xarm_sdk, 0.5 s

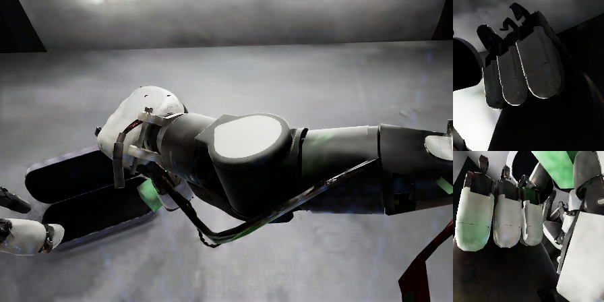R 417 147 79, -5 11 -99, -73 -68 -4, 28, tips 18 95 80, 18 41 86, 22 76 16, 40 75 8, 57 72 -1. L 391 325 27, 66 -53 -53, 59 80 -6, 56, tips 32 -109 76, 34 -27 79, 18 -74 12, 32 -73 -2, 46 -74 -15. Camera 168 42 497, 58 4 -81, 0 -100 -5
right.set_servo_cartesian([417.5, 147.0, 78.8, -177.6, 6.8, -46.8])
right.set_gripper_position(255)
right.move_thumb(17.7, 94.7, 80.5)
right.move_index(18.3, 41.1, 86.2)
right.move_middle(22.3, 76.0, 15.8)
right.move_ring(39.7, 74.7, 7.6)
right.move_little(57.2, 72.4, -1.0)
left.set_servo_cartesian([391.0, 325.0, 26.9, -173.4, 58.1, 149.0])
left.set_gripper_position(502)
left.move_thumb(32.1, -109.4, 75.9)
left.move_index(34.1, -27.0, 78.8)
left.move_middle(17.6, -73.6, 11.7)
left.move_ring(32.2, -73.4, -1.7)
left.move_little(45.6, -74.0, -15.1)

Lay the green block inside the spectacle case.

right.set_servo_cartesian([416.7, 204.9, 58.3, -179.8, 5.9, -66.5])
right.set_gripper_position(91)
right.move_thumb(17.7, 94.9, 80.5)
left.set_servo_cartesian([390.9, 325.0, 26.9, -173.4, 58.1, 149.1])
left.set_gripper_position(488)
